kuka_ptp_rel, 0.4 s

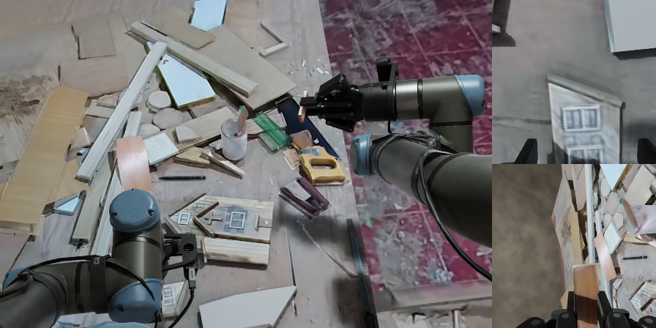R joints -87 -118 -102 -7 156 45, 641 -128 273, 25 92 -31, -9 -30 -95, 21. L joints -84 -86 -143 -40 91 89, 346 178 32, 0 0 -100, -99 -13 0, 87. Camera -113 3 990, 64 -1 -77, -1 -100 0

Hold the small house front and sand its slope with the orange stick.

R: GRIP(0.0)
L: PTP_REL {A1 0.03, A2 -2.78, A3 -1.20, A4 3.96, A5 0.00, A6 0.02}
L: GRIP(87.5)
